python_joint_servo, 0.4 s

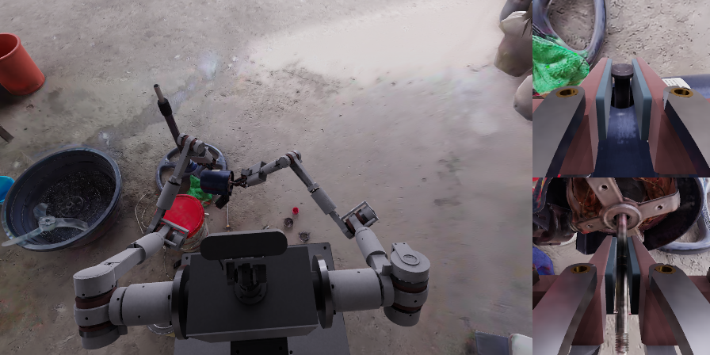R joints 145 -89 -129 -63 60 74 -44, 566 76 309, 18 65 -74, 98 -21 6, 7. L joints -126 -97 118 -85 -13 103 -20, 650 193 329, 24 -15 -96, -23 -97 10, 13. Camera -132 -42 1502, 51 -1 -86, -6 -100 -2
right.servo_j([2.526, -1.546, -2.249, -1.095, 1.042, 1.284, -0.769])
right.gripper.move(0.007)
left.servo_j([-2.194, -1.686, 2.059, -1.484, -0.219, 1.793, -0.348])
left.gripper.move(0.013)

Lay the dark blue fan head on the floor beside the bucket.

right.servo_j([2.496, -1.534, -2.218, -1.066, 1.039, 1.272, -0.837])
right.gripper.move(0.000)
left.servo_j([-2.201, -1.682, 2.109, -1.417, -0.240, 1.721, -0.384])
left.gripper.move(0.000)
